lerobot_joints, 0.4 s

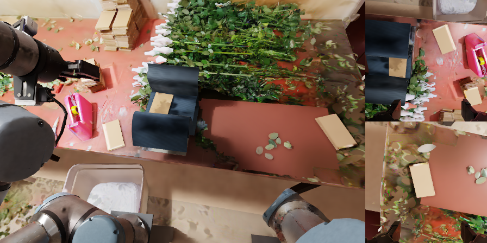R joints 49 -109 116 -110 -79 -46, 427 -435 288, 30 0 -95, -11 99 -3, 87. L joints 71 -126 113 -102 -80 -16, 373 367 409, 47 2 -88, -1 100 2, 88. Camera 51 27 781, 47 14 -87, 9 -99 -11
{"right_j1.pos": 48.5, "right_j2.pos": -108.8, "right_j3.pos": 116.1, "right_j4.pos": -109.7, "right_j5.pos": -78.8, "right_j6.pos": -46.0, "right_grip.pos": 99, "left_j1.pos": 71.5, "left_j2.pos": -126.4, "left_j3.pos": 112.9, "left_j4.pos": -102.3, "left_j5.pos": -80.5, "left_j6.pos": -15.9, "left_grip.pos": 100}

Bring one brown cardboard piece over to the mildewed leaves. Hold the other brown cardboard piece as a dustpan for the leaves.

{"right_j1.pos": 52.0, "right_j2.pos": -88.5, "right_j3.pos": 123.0, "right_j4.pos": -127.3, "right_j5.pos": -87.1, "right_j6.pos": -51.8, "right_grip.pos": 99, "left_j1.pos": 71.5, "left_j2.pos": -126.4, "left_j3.pos": 112.9, "left_j4.pos": -102.3, "left_j5.pos": -80.5, "left_j6.pos": -15.9, "left_grip.pos": 100}
